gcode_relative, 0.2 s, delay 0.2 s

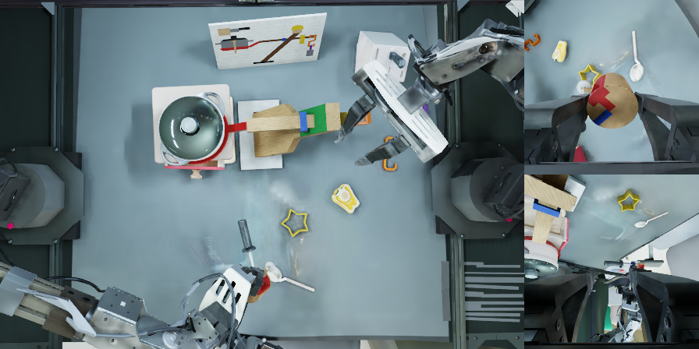R 63 -139 269, -45 50 -75, -80 -60 8, 35. L -160 11 168, 13 -51 -85, -82 43 -38, 44. Camera 0 2 848, 5 -1 -100, -1 -100 1

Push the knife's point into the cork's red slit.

T1 G91 G1 X20.9 Y-16.4 Z1.5 A-0.4 B-6.0 C4.9 S36.3
T2 G91 G1 X-6.0 Y-7.2 Z11.4 A-0.2 B7.5 C2.9 S0.0
